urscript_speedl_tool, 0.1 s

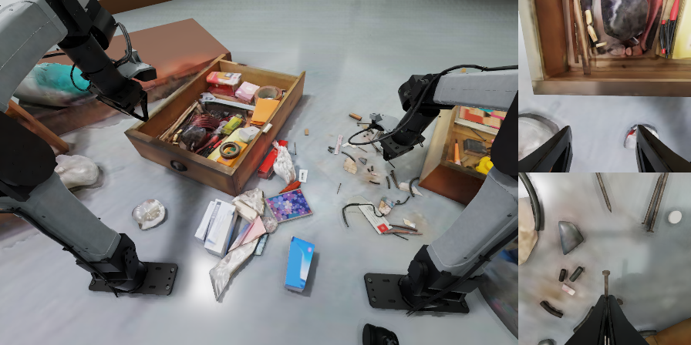R 372 503 427, 2 99 10, 90 -6 42, 3. L -330 328 446, 0 98 20, 89 9 -44, 52. Camera 557, -3 80 60, 100 4 0

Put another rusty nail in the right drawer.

speedl(in_tool([0.004, 0.165, -0.160, -0.20, 0.18, 0.30]), a=5) # right
rq_move(255) # right
speedl(in_tool([0.000, 0.000, 0.000, 0.00, 0.00, 0.00]), a=5) # left
rq_move(121) # left
